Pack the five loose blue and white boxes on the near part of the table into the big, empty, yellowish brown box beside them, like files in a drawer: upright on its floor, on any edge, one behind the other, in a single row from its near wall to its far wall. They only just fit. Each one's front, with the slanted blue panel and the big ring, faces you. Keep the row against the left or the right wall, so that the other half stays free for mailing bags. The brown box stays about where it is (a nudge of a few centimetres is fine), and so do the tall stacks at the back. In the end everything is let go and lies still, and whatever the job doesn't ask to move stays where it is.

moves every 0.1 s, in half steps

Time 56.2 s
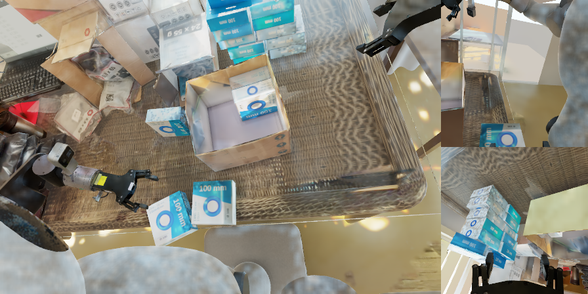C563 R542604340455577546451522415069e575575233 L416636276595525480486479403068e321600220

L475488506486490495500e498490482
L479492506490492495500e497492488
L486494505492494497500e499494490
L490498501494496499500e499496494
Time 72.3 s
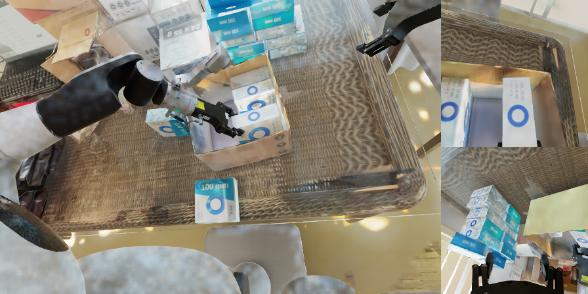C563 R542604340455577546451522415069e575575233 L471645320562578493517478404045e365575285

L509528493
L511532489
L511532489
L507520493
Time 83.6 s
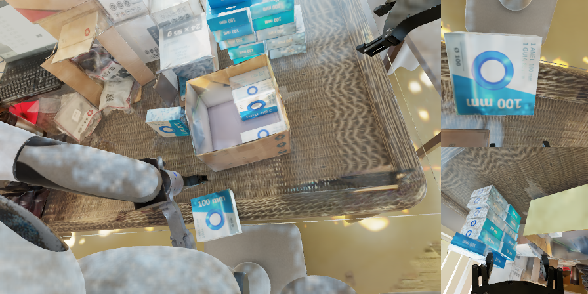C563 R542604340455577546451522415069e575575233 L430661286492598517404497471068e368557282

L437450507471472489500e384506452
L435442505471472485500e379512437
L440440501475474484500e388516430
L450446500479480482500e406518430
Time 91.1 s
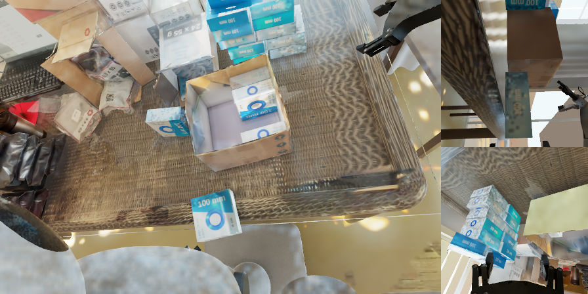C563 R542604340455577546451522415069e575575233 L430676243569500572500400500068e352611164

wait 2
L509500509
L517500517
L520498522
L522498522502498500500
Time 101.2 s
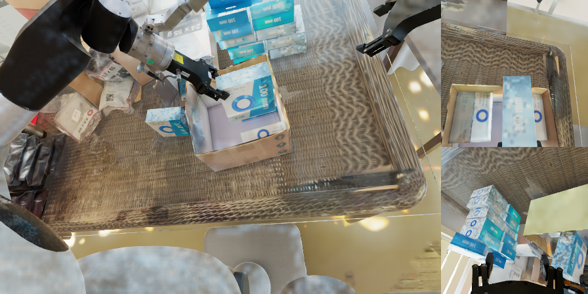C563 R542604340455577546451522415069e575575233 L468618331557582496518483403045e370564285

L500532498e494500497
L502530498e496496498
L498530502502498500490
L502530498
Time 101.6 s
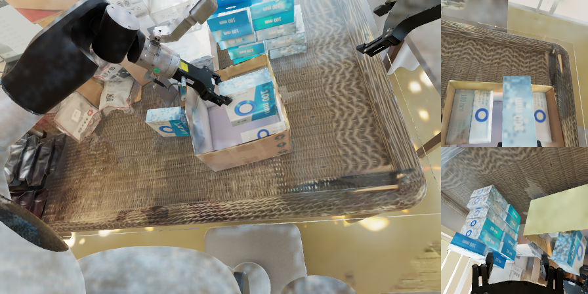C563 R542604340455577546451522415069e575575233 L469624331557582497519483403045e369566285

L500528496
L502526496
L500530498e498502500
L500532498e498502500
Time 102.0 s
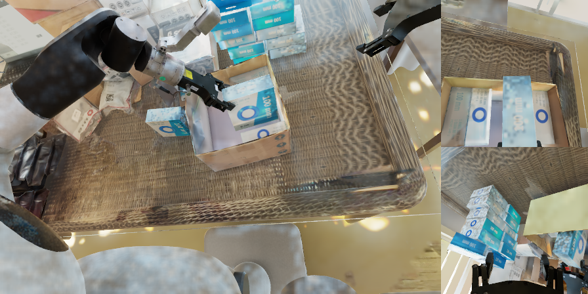C563 R542604340455577546451522415069e575575233 L469630331558582497519483403045e369568286

L500530500502500500490
L502530496
L500534496
L500528498
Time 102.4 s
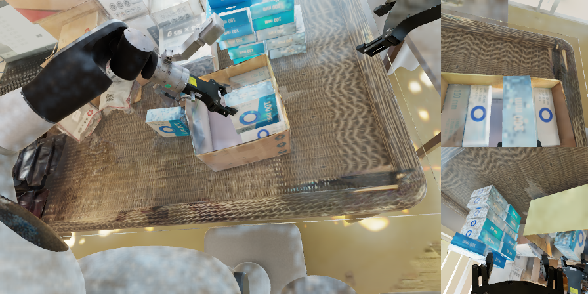C563 R542604340455577546451522415069e575575233 L469635330558581497519483403045e369570286

L500528498500500498490
L500530498
L498534500
L500532500
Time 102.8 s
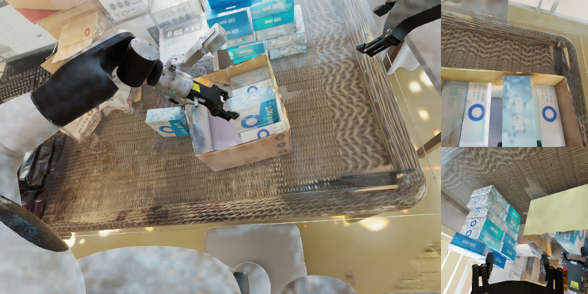C563 R542604340455577546451522415069e575575233 L469641330559581497519483403045e368573286

L500532500
L502532498500500498490
L502528498
L504528494
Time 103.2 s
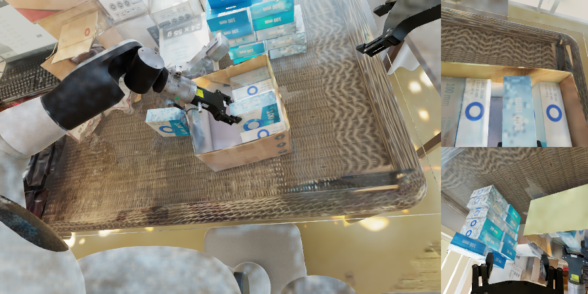C563 R542604340455577546451522415069e575575233 L470646330559580498519483403045e369576287

L507528493
L511530489
L511530489
L509520493
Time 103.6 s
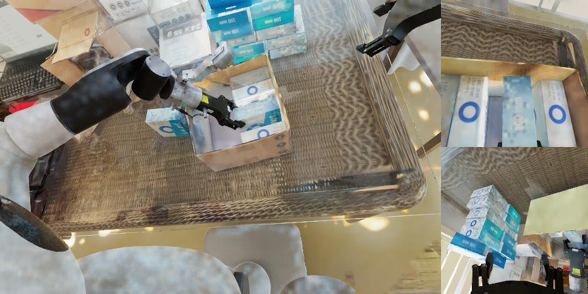C563 R542604340455577546451522415069e575575233 L471651329559580498519483403045e369579287

L507518491
L509518489
L507520489
L504518494
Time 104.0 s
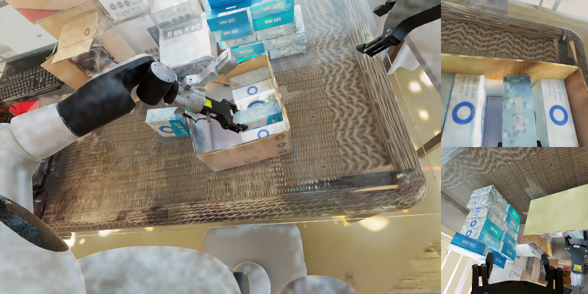C563 R542604340455577546451522415069e575575233 L472654328559580498519484403045e370581287

L502514496500500500514
L503508494500500500508
L503504494500500500506
hold
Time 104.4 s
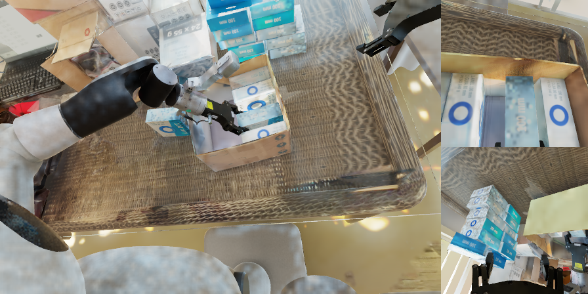C563 R542604340455577546451522415069e575575233 L473656327559580498519484403053e370581287

hold
hold
L492492499
L486482501
L488484503
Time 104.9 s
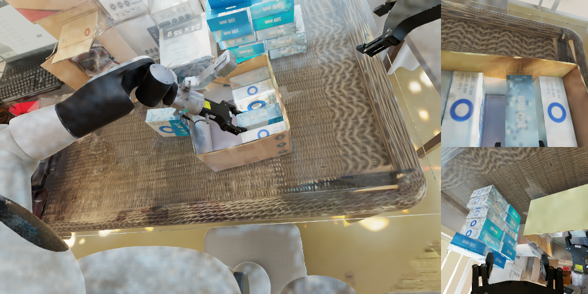C563 R542604340455577546451522415069e575575233 L471654327559580498519484403053e368581287

L488482503
L484478501
L482474504
L484474503
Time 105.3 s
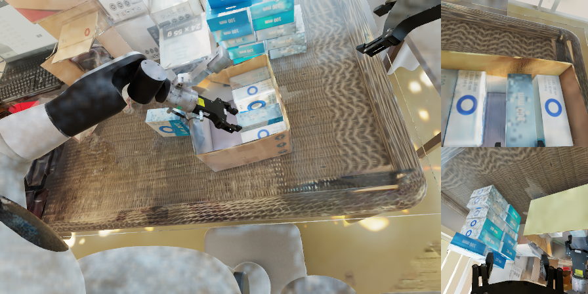C563 R542604340455577546451522415069e575575233 L468650327559580498519484403053e366578286

L484474501
L484472499
L484472499
L484472499
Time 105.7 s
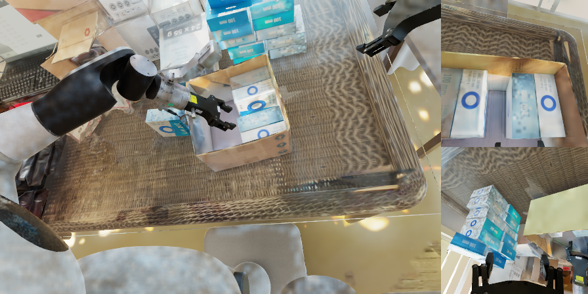C563 R542604340455577546451522415069e575575233 L465645327559580498519484403053e363576285

L488478499
L488478499
L486476497
L484472499
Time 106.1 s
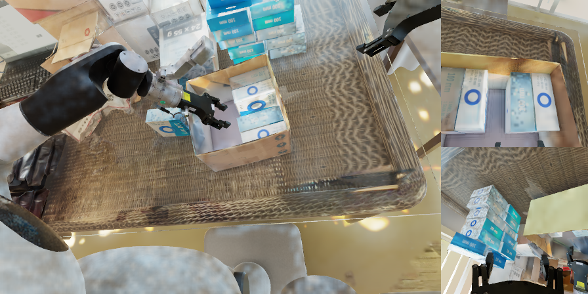C563 R542604340455577546451522415069e575575233 L463641326559580498519484403053e361573283

L484472499
L488478499
L488478499500500500516
L486476497500500500516
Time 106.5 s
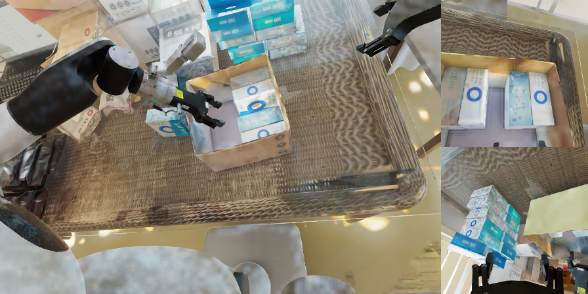C563 R542604340455577546451522415069e575575233 L460637326559581498519484403062e358571282

L484472499500500500511
L484472499
L482472498
L486478499
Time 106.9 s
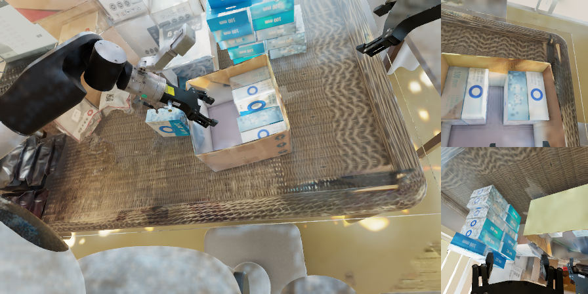C563 R542604340455577546451522415069e575575233 L457632325559580498519483403068e356568280

L486478501
L486476499
L482474498
L482474498
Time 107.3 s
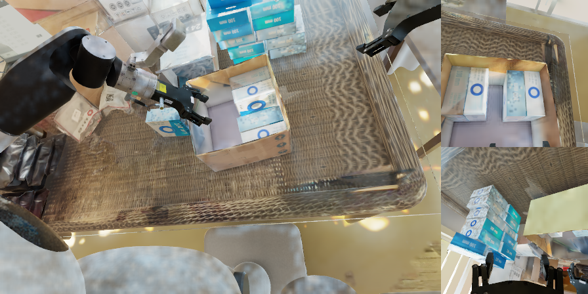C563 R542604340455577546451522415069e575575233 L454627324559580497519483403068e354566278

L482474500
L488480501
L486480499
L484476497
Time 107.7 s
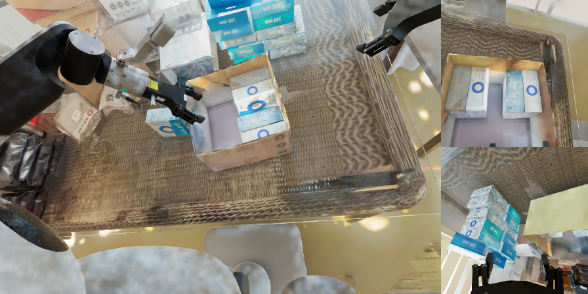C563 R542604340455577546451522415069e575575233 L451623324559580497519483403068e352564277

L482472498e489474485
L482472498e491472485
L482474500
L486480501
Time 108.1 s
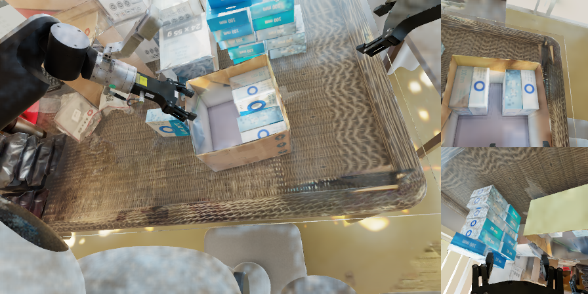C563 R542604340455577546451522415069e575575233 L448618324560580497518483403068e350560274

L492492501
L496500502
hold
hold
L494504505e498502498
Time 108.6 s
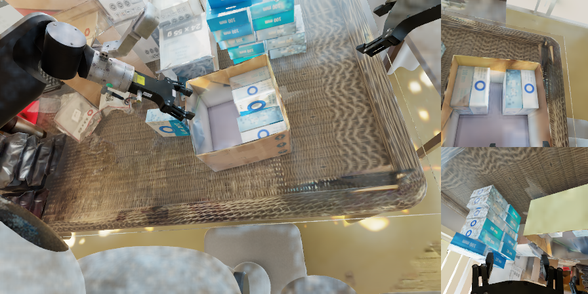C563 R542604340455577546451522415069e575575233 L448618324559580498519484403068e350560274

L484508523504500496500e494504497
L470518546509502493500e490510497
L449532562511504493500e488514497
L430546564512508497500e488516497
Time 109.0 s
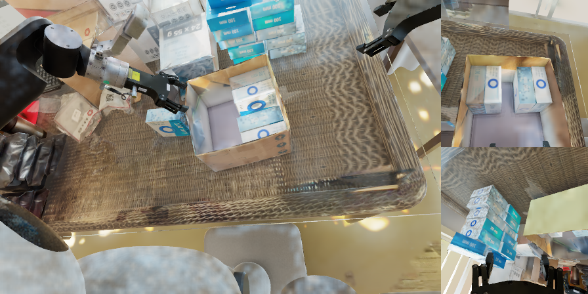C563 R542604340455577546451522415069e575575233 L443620331563578501515489402068e348561273

L409558560514510501500e486518495
L394566547512514505500e484520495
L381572532509518509500e484520495
L378574518507518513500e486518495
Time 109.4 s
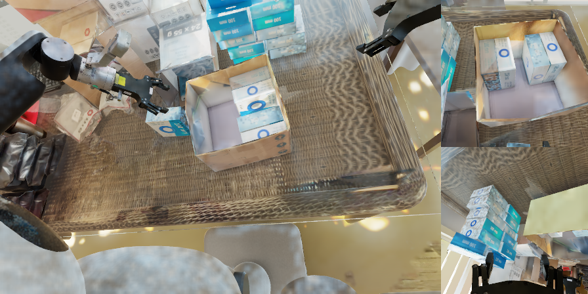C563 R542604340455577546451522415069e575575233 L419634341559580500501499400068e345565272

L387568506503516514500e488514495
L408552498501514514500e492512497
L442532495499508508500e494508497
L476514498e498504498
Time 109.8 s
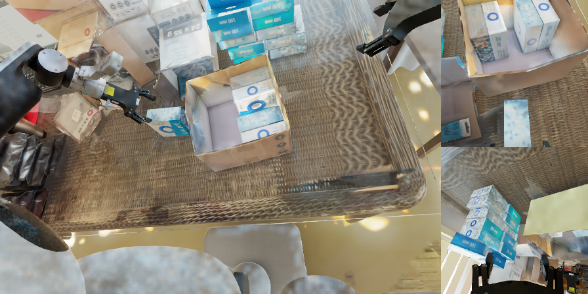C563 R542604340455577546451522415069e575575233 L404643341553585497493500400068e344567271

L494506499
hold
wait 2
L502512498
L502524500
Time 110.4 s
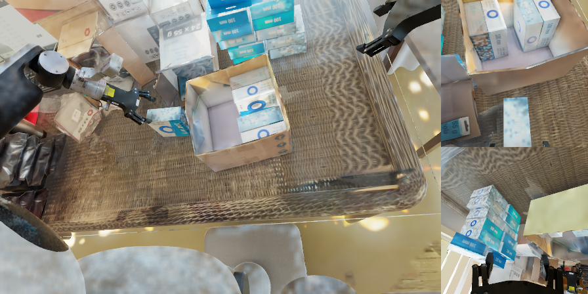C563 R542604340455577546451522415069e575575233 L403645341553585496493500400068e344568272

L502532500
L502532500
L504530500502500500500
L502528500e508498505
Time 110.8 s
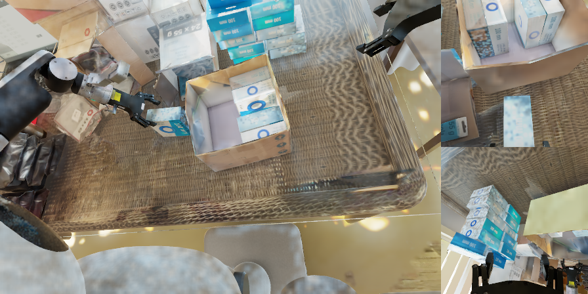C563 R542604340455577546451522415069e575575233 L404651341554584497494501400068e344570272

L502522498e508494505
L500516500
L502514502
L502512500
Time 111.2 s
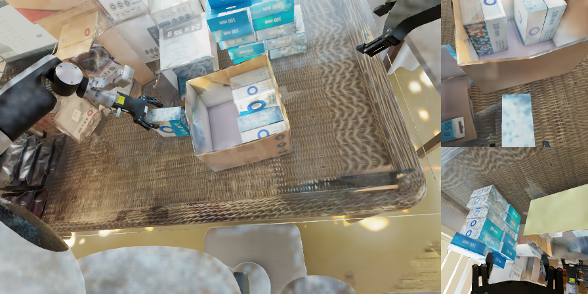C563 R542604340455577546451522415069e575575233 L404654341553585497493501400068e345570273

L502506500500500502460
L502500502500500500460
L500500502500500500460
L500500502502500500460
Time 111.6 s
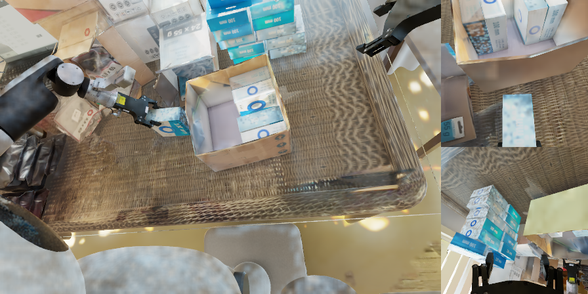C563 R542604340455577546451522415069e575575233 L404655341553585497493501400045e346570274

L500500500502500500460
L500500500500500500460
L498488500
L500476502
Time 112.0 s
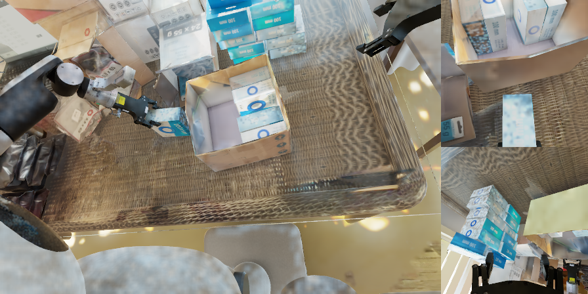C563 R542604340455577546451522415069e575575233 L404654341553585497493500400045e345570273

L502472502
L502470502
L502468502
L502464504
